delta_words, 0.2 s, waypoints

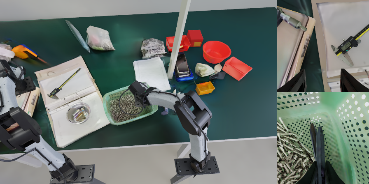R 14 839 512, -1 87 49, 99 -5 12, 11. L -593 679 499, -20 87 45, 92 1 40, 45. Camera 882, -2 82 57, 100 2 0

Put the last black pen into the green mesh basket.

R right 3 down 4 near 1 tipnear 1 tipright 1 close 3 L right 0 tipaway 0 open 1
